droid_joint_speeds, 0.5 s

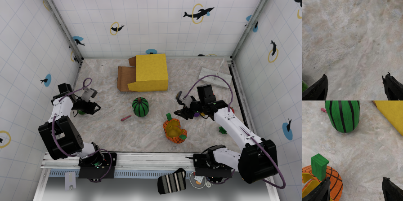R joints 19 66 43 -31 -35 -36, 244 -126 156, 28 69 -66, 91 -40 -3, 62. L joints 24 81 52 -48 29 48, 281 349 107, 39 -34 -85, -46 -88 14, 64. Camera -165 -14 946, 50 4 -87, 2 -100 -3

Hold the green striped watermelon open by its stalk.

[0.79, 0.05, -0.06, 0.49, 0.94, 0.82, 0.44, 0.00, 0.30, 0.41, -0.24, -0.35, -0.26, 0.18]
